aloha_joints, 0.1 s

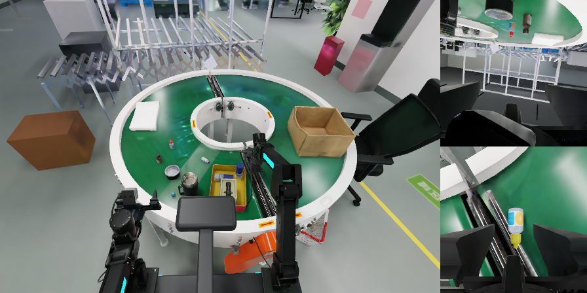R joints 5 132 105 -28 11 -165, 581 -252 70, 56 -14 -82, -27 -96 -2, 50. L joints 9 28 8 9 9 -6, 273 270 188, 98 1 -17, -3 99 -11, 82. Camera -124 -8 870, 69 -3 -72, -1 -100 3
[0.155, 0.487, 0.144, 0.155, 0.148, -0.101, 0.98, 0.080, 2.297, 1.825, -0.481, 0.185, -2.871, 0.59]

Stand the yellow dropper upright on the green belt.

[0.130, 0.379, 0.078, 0.228, 0.122, -0.021, 1.00, 0.081, 2.331, 1.845, -0.489, 0.189, -2.883, 0.57]
